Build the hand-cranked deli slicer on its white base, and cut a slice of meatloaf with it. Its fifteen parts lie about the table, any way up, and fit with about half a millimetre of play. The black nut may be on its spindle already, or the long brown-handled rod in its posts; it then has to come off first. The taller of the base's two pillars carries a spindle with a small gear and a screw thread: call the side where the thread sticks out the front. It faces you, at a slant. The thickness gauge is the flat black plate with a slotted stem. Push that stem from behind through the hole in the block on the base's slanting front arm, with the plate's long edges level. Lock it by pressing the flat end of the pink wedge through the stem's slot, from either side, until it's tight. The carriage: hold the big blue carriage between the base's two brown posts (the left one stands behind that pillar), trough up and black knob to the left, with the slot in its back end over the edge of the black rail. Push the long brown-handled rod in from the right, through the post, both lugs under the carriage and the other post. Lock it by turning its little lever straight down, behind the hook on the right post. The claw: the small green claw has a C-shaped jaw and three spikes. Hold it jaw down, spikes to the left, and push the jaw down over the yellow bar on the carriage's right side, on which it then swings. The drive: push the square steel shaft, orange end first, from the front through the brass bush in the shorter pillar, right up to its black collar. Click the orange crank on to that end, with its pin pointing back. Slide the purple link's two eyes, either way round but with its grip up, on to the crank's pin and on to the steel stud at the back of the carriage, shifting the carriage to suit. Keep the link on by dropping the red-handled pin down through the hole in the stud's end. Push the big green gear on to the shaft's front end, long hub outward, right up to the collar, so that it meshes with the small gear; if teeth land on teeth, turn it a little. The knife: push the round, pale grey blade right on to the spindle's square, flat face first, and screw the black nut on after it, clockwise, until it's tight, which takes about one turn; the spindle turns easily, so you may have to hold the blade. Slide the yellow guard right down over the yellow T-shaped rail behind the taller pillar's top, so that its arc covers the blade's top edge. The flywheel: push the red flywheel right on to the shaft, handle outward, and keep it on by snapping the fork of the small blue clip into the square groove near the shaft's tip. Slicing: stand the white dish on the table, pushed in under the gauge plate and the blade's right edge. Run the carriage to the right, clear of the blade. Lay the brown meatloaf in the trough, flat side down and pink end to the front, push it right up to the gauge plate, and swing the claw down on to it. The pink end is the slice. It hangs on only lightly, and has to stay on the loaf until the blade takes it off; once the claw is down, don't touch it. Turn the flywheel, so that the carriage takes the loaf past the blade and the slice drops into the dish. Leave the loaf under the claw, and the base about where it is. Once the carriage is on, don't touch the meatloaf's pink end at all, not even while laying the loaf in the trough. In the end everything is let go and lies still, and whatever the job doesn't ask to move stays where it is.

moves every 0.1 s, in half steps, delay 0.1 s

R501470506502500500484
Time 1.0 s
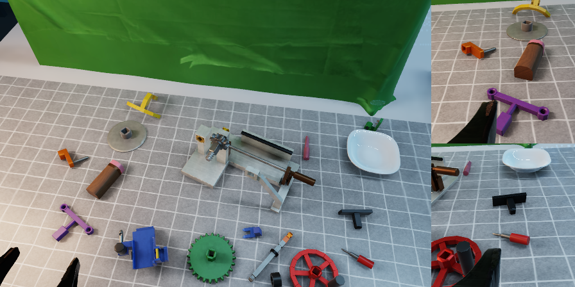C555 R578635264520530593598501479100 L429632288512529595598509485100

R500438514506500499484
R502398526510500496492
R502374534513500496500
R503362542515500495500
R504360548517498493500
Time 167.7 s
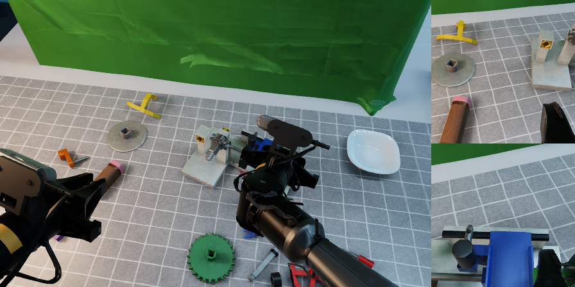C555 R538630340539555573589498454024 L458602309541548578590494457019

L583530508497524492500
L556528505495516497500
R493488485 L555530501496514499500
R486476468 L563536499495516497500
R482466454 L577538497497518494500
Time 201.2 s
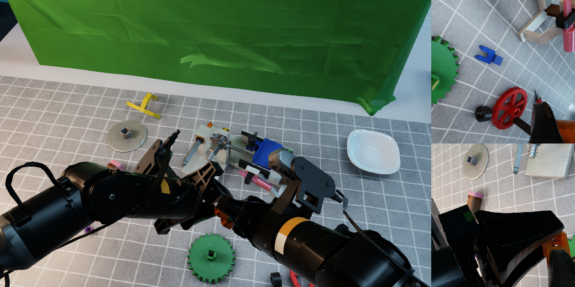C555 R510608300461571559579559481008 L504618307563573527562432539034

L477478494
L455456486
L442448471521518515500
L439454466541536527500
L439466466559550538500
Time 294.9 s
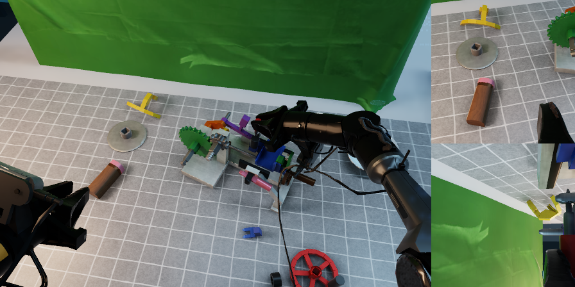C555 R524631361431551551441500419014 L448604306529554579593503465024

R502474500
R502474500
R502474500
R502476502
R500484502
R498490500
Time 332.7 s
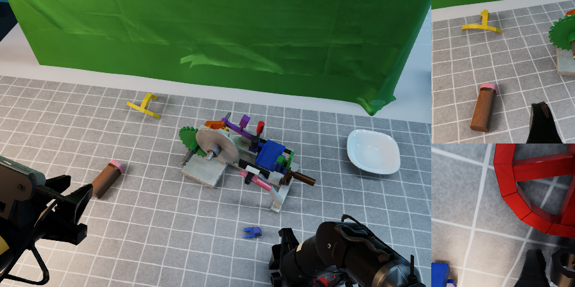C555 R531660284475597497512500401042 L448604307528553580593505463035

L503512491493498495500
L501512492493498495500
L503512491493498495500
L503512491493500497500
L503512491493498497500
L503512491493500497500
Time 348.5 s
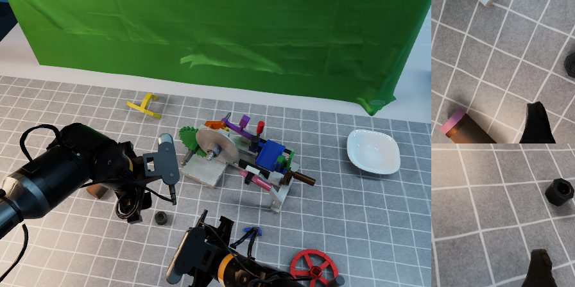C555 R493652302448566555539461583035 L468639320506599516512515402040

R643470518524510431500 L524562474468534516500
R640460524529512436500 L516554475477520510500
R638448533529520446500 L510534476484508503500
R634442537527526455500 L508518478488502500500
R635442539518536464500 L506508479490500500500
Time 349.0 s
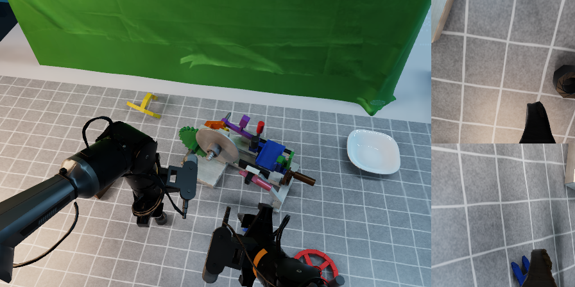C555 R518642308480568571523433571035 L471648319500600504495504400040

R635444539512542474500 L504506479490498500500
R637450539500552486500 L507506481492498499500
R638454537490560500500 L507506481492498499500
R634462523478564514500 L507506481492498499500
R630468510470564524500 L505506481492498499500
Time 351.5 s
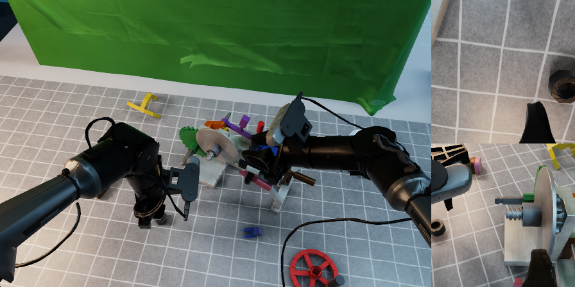C555 R518623339425551542548498588035 L472648318500600503495503400040

R488494492 L501502492
R488494492 L501502496
R488494492 L501502496
R488494490 L501502496
R488494492 L501502496
R488496492 L501502496
R490496492 L501502496
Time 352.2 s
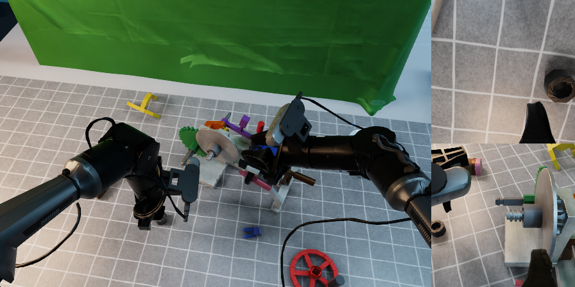C555 R517623339425550542548498588035 L472648317500600502495502400040

R490496492
R490496492
R490496492
R493496493
R495498493
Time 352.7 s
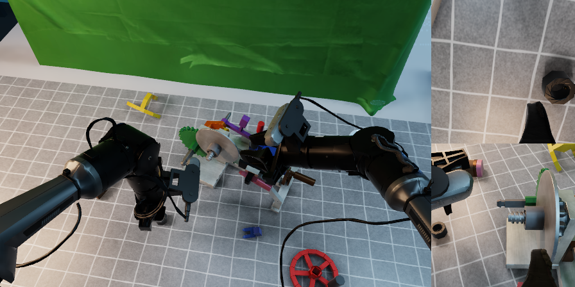C555 R517623339424550542548499588035 L472648317500600501496501400040

R497498494
R497498494
R497498494
R497498494
R497498494
R499498494
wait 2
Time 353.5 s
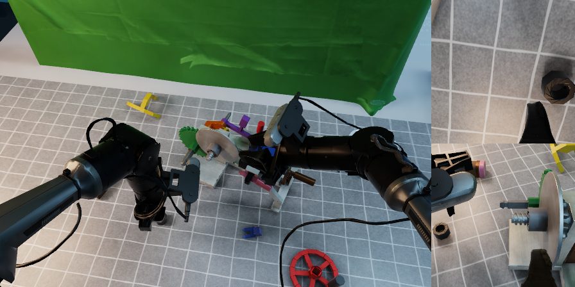C555 R516623338424550541547499588035 L472649317500600501496501400040

hold
hold
hold
hold
L500526502
L500574498498504502500
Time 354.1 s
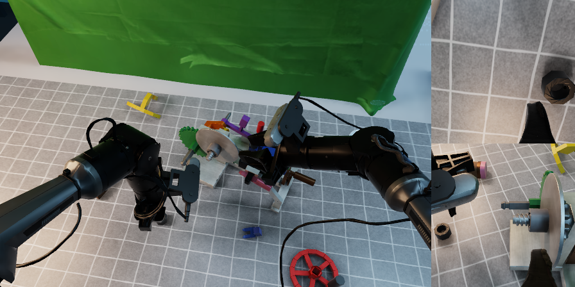C555 R516622338424550541547499588035 L472649317500600501496501400040

L500594498
L503568504
L506530509506504497500
L506504513508504497500
L506500511508504497500
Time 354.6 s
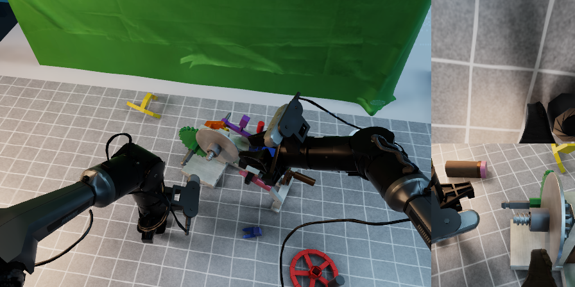C555 R516623338424550541547499588035 L471661315498600497495497400040

L506500509506502497500
L504500510
L504500510
L506500509
L504500510
L504500510
L504500510
L504500510
L504500510
L503500508
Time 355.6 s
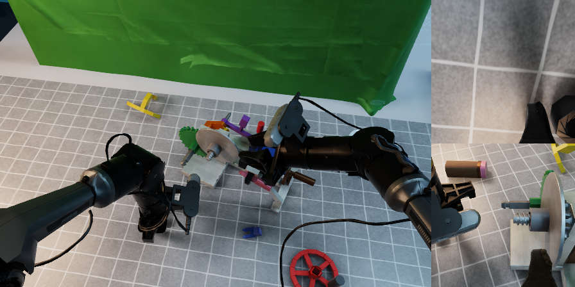C555 R516623338424550541547499588035 L471661315499600499495499400040

L503498504
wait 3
L500498498
L501498496500504502500
L501500494
L499500494
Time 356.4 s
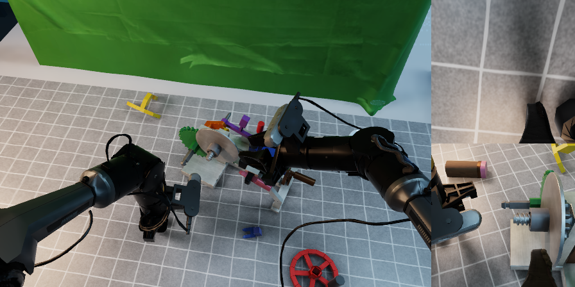C555 R516623338424550541547499588035 L472661316499600500494499400040

L497500496
hold
L497498496
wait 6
L498500498498500500494
L498500500500500500494
L500500502500500500488
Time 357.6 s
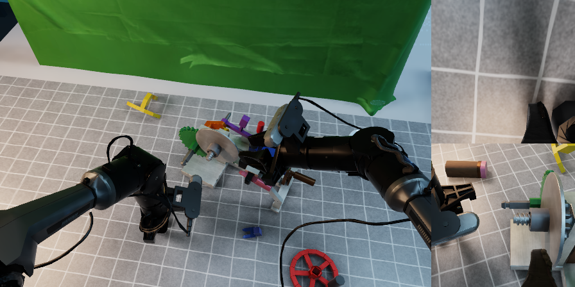C555 R516623338424550541547499588035 L472661315499600500493500400036

L498500502500500500488
L500500502500500500488
L500500502500500500488
L500500502500498500488
L500500502500498500494
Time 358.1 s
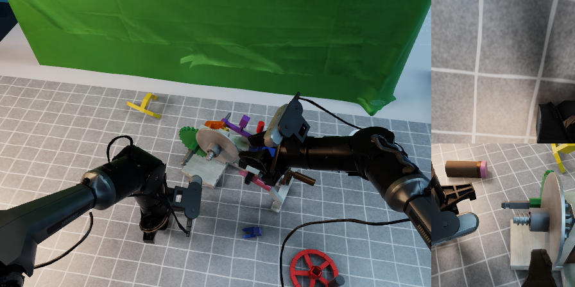C555 R516623338424550541547499588035 L472661315499600500493500400025

L500500502500498500494
L500498502500500500494
L500500502500500500504
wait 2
L506474501502494498500
L512448500501490496500
L550452495505466481500
L584466495508442466500
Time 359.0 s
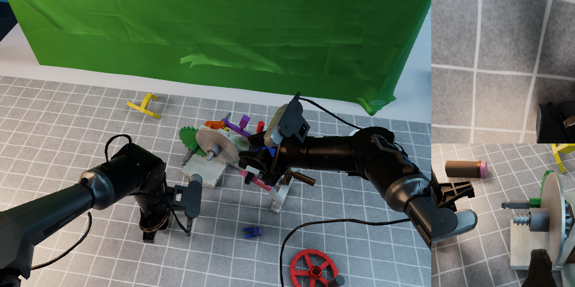C555 R516623338424550541547499588035 L473657315500600500497500400025

L606484492504422455500
L614492490502414451500
L606490492497412450500
L600488493495412450500
L592482494491412449500
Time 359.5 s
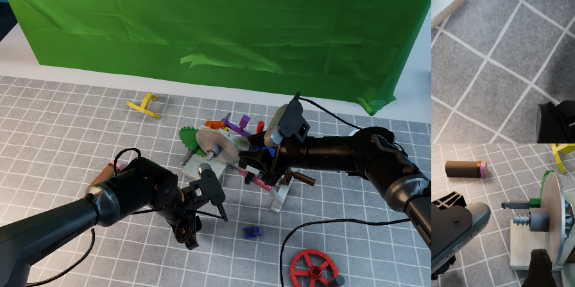C555 R516623338424550541547499588035 L491657311523597507543496410025

L586480495487412447500
L579476496485414448500
L573474499481414449500
L563472503479414449500
L556472506479414449500
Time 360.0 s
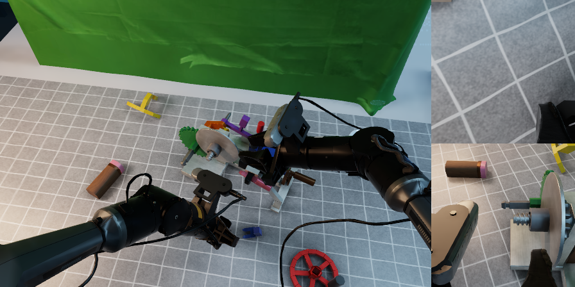C555 R516623338424550541547499588035 L506655308544588517580470448025

L540474519481414449500
L528476532485414448500
L509476551491414447500
L497474565497414446500
L479470579504416442500
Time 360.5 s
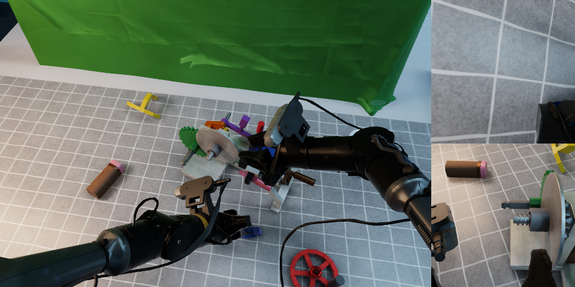C555 R516623338424550541547499588035 L512654313554574540579439506025

L468466587510420439500
L460460582511426433500
L457454577514432431500
L454446563515440424500
L453438555517446420500
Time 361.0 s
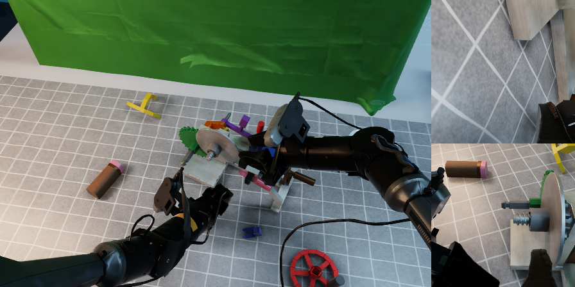C555 R516623338424550541547499588035 L506648325552551568541415532025

L454434540518456416500
L456430530518466416500
L462432517517476422500
L467436510514484431500
L483452517513492449500
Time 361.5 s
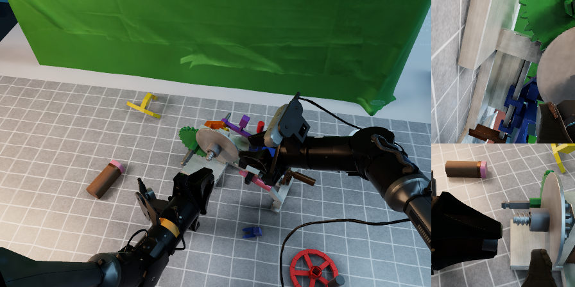C555 R516623338424550541547499588035 L497636331548514586478406527025

L497466529512496465500
L502480524509498480500
L503482518506498489500
L502482512505498493500
L502484510505498495500
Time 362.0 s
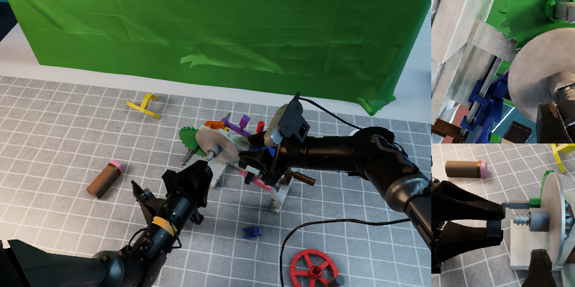C555 R516623338424550541547499588035 L496634333548505588466409524025

L500484510505498495500
L500484510505498495500
L500484510505498495500
L500484510505498495500
L500486510505498495500
L499488508505498495500
L501492504
L501494504
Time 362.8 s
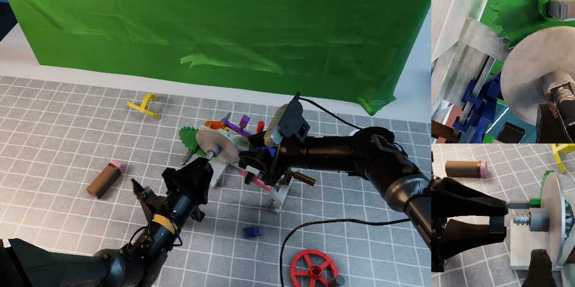C555 R516623338424550541547499588035 L496633334548503588464409522025

L500496502
L500496502
L500496502
L500496502
L500496502
L500496502
L500496502
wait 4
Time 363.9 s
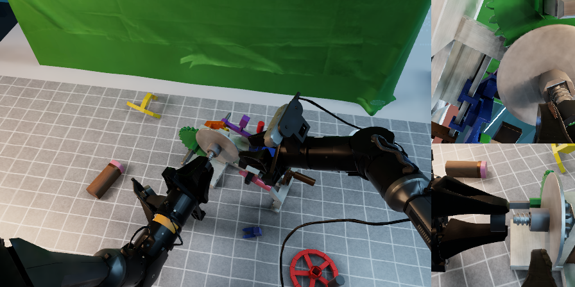C555 R516623338423550541547499588035 L497632335547502588463409521026

hold
R484510511
R456528528
R443536536
R459530532
R484516523
R501502518
R505498515
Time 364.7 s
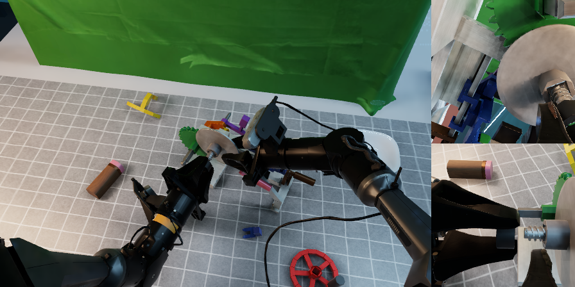C555 R508628340423550539545500589035 L497632335547502588463409521026

R505498515
R505498515
R505498515
R505500515
R504500513
R505500515
R504500513
R504500513
R504500513
R504500513
R504500513
R504500511
R504500510
R501502506
hold
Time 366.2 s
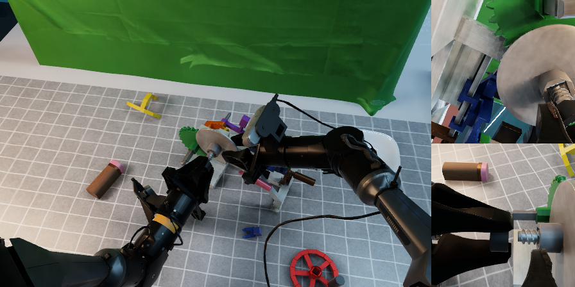C555 R508627341423550540546499589035 L497632335547502588463409521026

hold
hold
R500500500500500500495
R500500500500500500495
R502500500500500500492
R500500500500500500492
